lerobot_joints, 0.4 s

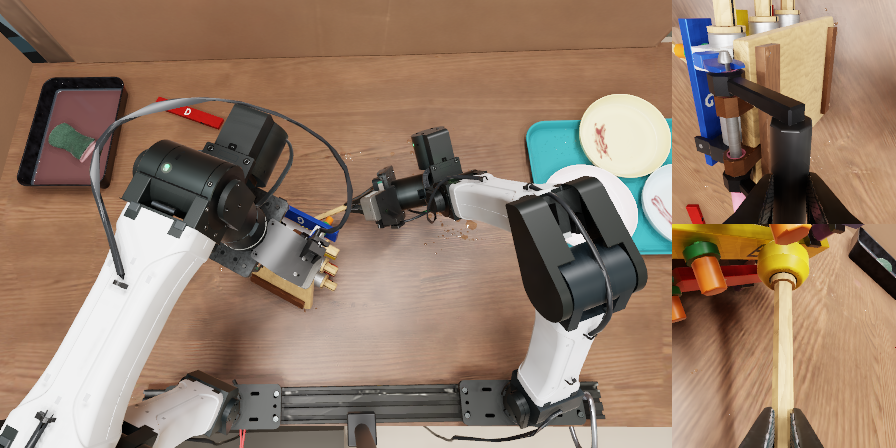R joints 19 120 62 2 -62 -89, 347 22 73, -3 92 -40, 79 26 55, 9. L joints -23 82 87 -89 0 95, 227 152 244, 9 -4 -100, -87 48 -10, 16. Camera 63 38 795, 33 2 -95, -2 -100 -3
{"right_j1.pos": 18.8, "right_j2.pos": 119.6, "right_j3.pos": 61.5, "right_j4.pos": 2.4, "right_j5.pos": -61.6, "right_j6.pos": -89.3, "right_grip.pos": 10, "left_j1.pos": -23.4, "left_j2.pos": 82.2, "left_j3.pos": 86.5, "left_j4.pos": -88.7, "left_j5.pos": -0.1, "left_j6.pos": 95.2, "left_grip.pos": 17}

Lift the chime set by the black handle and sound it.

{"right_j1.pos": 19.8, "right_j2.pos": 118.5, "right_j3.pos": 59.0, "right_j4.pos": 1.6, "right_j5.pos": -56.8, "right_j6.pos": -89.4, "right_grip.pos": 0, "left_j1.pos": -23.4, "left_j2.pos": 82.2, "left_j3.pos": 86.5, "left_j4.pos": -88.7, "left_j5.pos": -0.1, "left_j6.pos": 95.2, "left_grip.pos": 0}
